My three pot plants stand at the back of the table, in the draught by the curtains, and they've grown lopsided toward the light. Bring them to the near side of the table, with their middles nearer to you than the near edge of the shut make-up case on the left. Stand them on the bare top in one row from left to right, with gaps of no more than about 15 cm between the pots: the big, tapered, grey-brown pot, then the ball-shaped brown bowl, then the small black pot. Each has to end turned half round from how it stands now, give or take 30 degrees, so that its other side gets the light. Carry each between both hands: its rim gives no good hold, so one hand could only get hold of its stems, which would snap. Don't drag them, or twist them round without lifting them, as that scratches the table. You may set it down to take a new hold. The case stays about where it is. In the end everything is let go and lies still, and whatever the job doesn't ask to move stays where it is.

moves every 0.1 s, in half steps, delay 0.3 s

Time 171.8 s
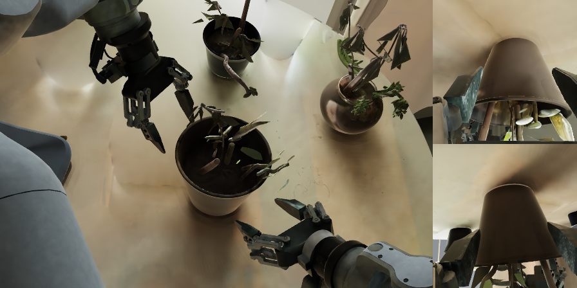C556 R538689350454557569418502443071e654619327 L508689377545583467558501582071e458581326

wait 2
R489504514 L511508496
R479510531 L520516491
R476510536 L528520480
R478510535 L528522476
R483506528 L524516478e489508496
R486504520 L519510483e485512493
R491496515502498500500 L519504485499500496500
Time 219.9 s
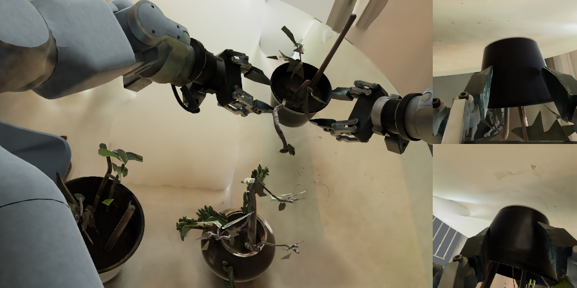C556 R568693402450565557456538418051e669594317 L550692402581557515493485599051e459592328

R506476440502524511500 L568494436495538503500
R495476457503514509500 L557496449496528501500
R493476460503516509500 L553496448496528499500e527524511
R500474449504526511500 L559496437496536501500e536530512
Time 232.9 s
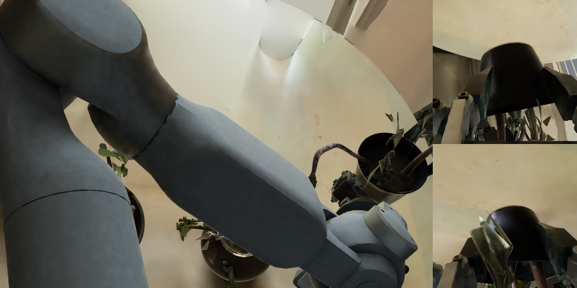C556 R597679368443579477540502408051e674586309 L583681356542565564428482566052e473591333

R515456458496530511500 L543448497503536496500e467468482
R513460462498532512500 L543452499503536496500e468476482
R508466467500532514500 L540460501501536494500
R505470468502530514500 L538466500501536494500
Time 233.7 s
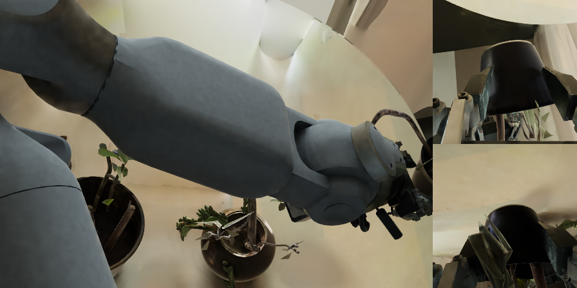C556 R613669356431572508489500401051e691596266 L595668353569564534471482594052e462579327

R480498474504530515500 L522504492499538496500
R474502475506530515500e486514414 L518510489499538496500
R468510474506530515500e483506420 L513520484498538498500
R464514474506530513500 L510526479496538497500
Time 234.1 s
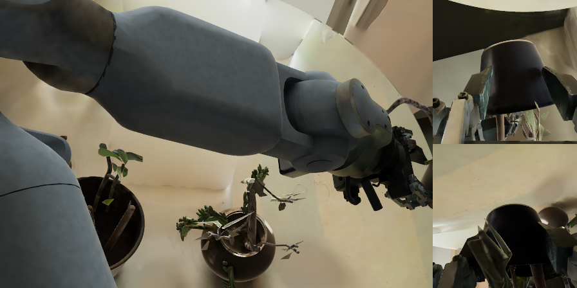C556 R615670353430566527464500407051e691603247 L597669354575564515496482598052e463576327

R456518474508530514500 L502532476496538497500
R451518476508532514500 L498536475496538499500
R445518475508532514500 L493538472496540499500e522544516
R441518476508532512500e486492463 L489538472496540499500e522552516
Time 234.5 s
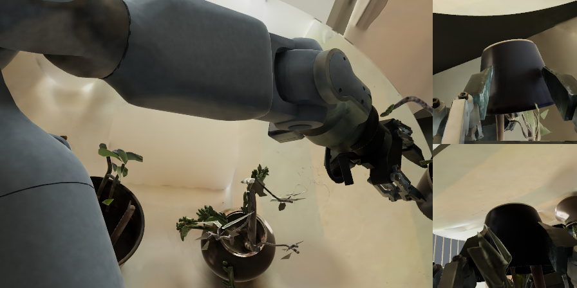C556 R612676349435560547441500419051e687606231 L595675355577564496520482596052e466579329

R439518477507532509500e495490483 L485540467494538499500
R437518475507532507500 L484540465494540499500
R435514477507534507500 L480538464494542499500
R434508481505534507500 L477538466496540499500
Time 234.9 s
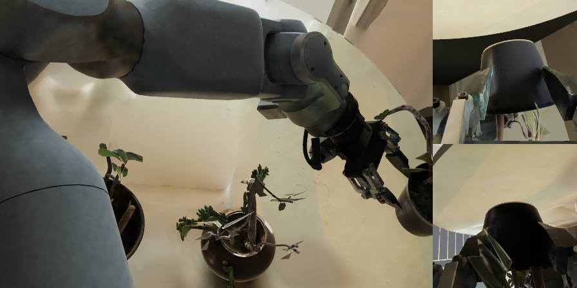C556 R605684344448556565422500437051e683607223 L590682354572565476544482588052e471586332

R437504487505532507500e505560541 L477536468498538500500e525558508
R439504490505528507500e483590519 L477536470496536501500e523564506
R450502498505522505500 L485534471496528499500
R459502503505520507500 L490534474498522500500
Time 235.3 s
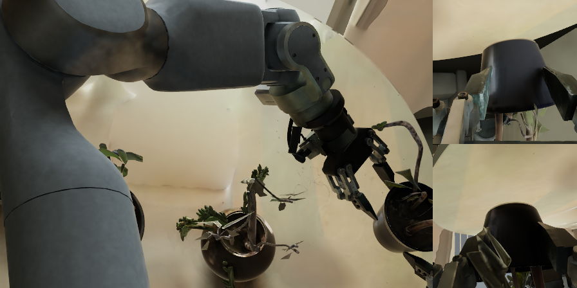C556 R596691338466555577408500460051e682615223 L584689352564565458566482573052e477593334

R472490509505510505500e440570447 L498520477496514499500
R482494511506506503500e443550444 L504522476496510499500e507542497
R491496515506508503500 L508522475496508497500e503546496
R492496511506504503500 L509514473494506497500
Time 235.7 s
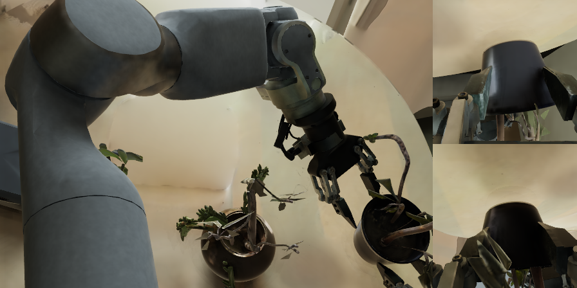C556 R589696335476555580404499471051e675629221 L580695351556565449576484563052e480602335

R496490513506502503500e467520470 L510510477496506497500
R498492514506502503500e463520465 L512510478498506498500
R500494512 L512510476
R498494512 L510510477e503524496
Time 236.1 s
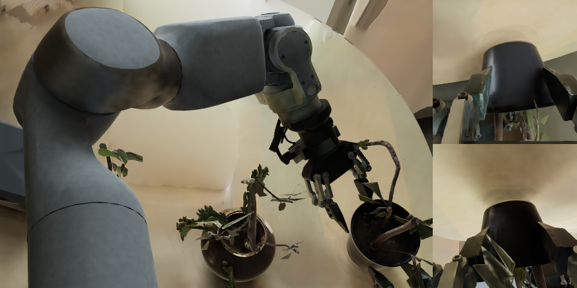C556 R588698335478555581403499474051e668635214 L579698351555565448577484562052e481607335

R498496512 L510512479e501526496
R498496512e478512484 L507512481496502499500
R498494510e475512482 L508508479
R501494506 L510502477
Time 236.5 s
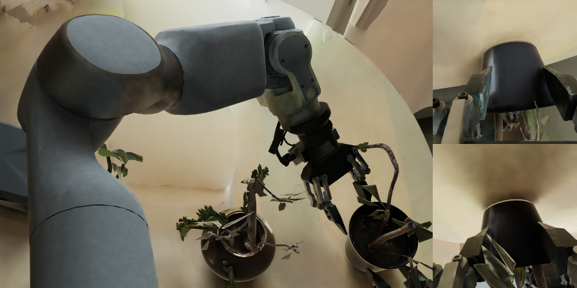C556 R588700336478554581403499475051e664637210 L579700352555565448577483561052e481609334

R501492506 L510502477
R501492506 L510502477
R499492506 L510500477
R499492506 L510500477
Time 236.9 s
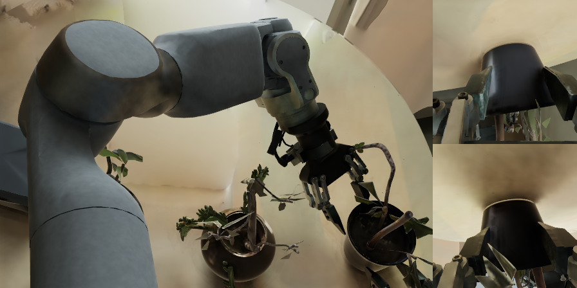C556 R588701336478553582403498475051e662638208 L579701352555566449577484562052e481610334

R501492506 L510500477
R499492506 L510500477
R499492506 L508500477
R499496504 L504500489498502500500
R500502500 L500500500500500500500
R503494484 L490494512
R508490467 L480488523
R515492472498496500500 L478474525
R519500485500494500500 L481458517502494500500
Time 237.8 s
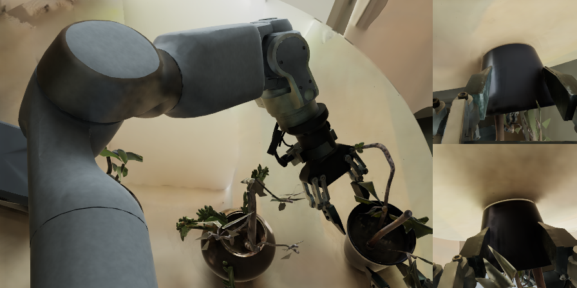C556 R588700335478552582403498475051e663636208 L578701352555565448577484561052e481609334

R525496494502490500500e525454498 L482442513502494500500
R528502489500488502500e528446503 L481432507500494498500
R532500493502490500500 L485438506
R528498491502488498500 L483438503500494500500
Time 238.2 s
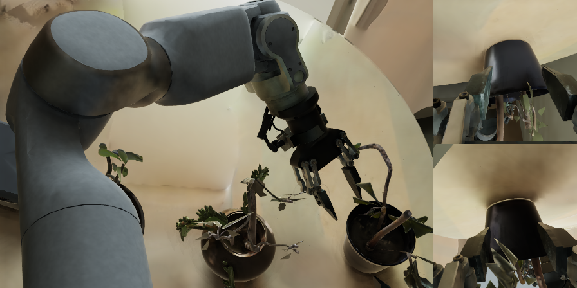C556 R590699331473552581405496470050e667627206 L573694356556566450575484564051e477606334

R528492493502486498500 L488432502498492500500
R526492492500488498500 L487434504
R523484494500484498518e536438528 L490434498500494500517
R519472495500480500518e537430533 L495430495500488500517
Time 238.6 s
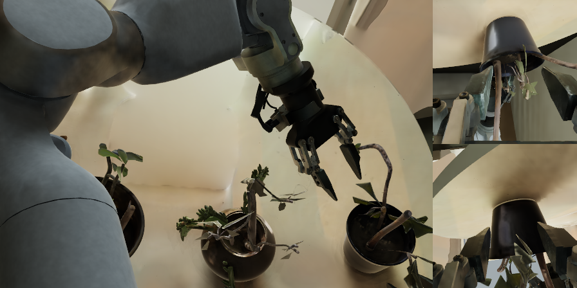C556 R595698329464550579408496461050e673617208 L570680358559565453572484568051e469598332

R519472497500480498513 L495432495500490500513
R518456499501474496523 L498432488500490500523e471440481
R518440501503464496520 L501430484500486502520e466432476
R531426507503462492514 L492438485501484504515
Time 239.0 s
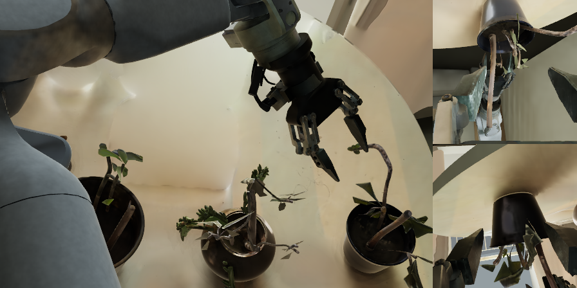C556 R599693328454550574414495450067e678604212 L568667358562565457567485573067e462589329

R547424510502464490505e500440502 L493444483502486500506
R551426513502470490500e500452502 L495452483502488498500
R545436510500472488500 L500456486502488498500
R531454507502482490500 L502468490500492498500
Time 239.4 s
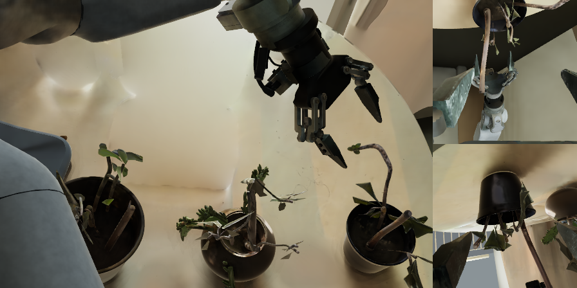C556 R602679328436550559430495428087e679594213 L567654356566566465558485580087e456579324

R521470508503490494500 L501480492500496498500
R510488502 L501492496e499486496
R508496503 L501496496e502488498
hold
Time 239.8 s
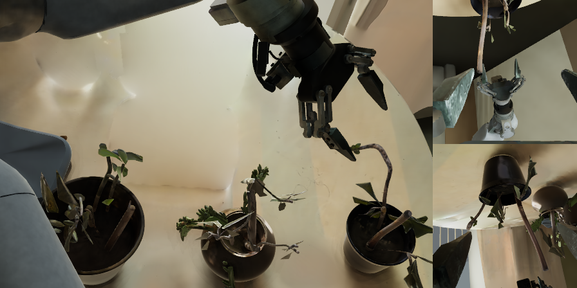C556 R607669329430553548442499418087e679589213 L567647355569565470552484584087e451575320

L501502496
hold
hold
hold
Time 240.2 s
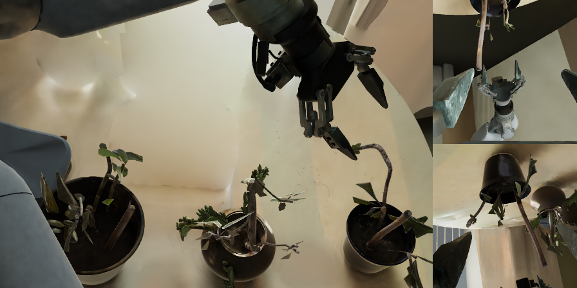C556 R608668329431554548443499418087e679589213 L567647355570565470551484584087e451574320

hold
hold
hold
hold
hold
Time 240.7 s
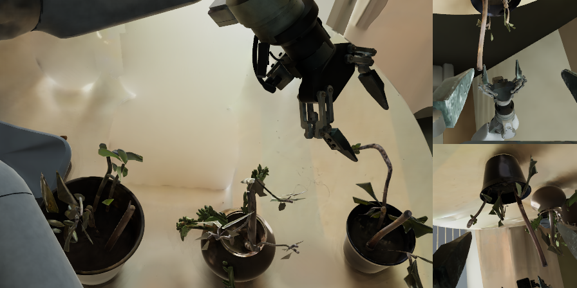C556 R609669329431554548442499418087e679589213 L568647354570565470552484584087e451574320

hold
hold
hold
hold
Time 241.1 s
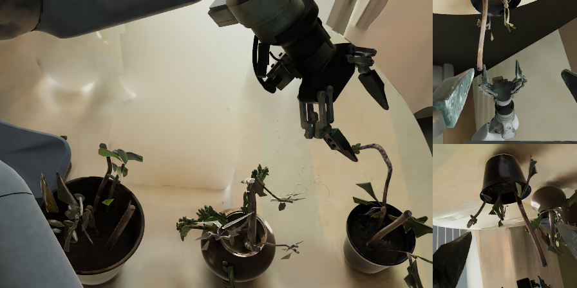C556 R608669329431554548442499418087e679589213 L568647354570565470552484584087e451574320

hold
hold
hold
hold
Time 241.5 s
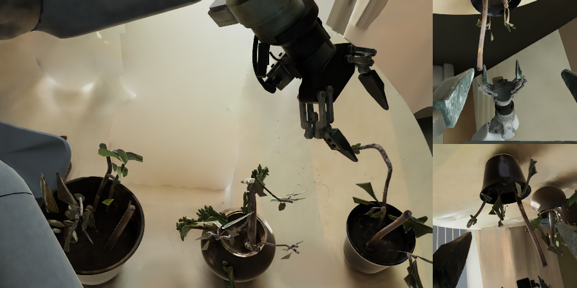C556 R608669329431554548442499418087e679589213 L568647354570565470552484584087e451574320

done
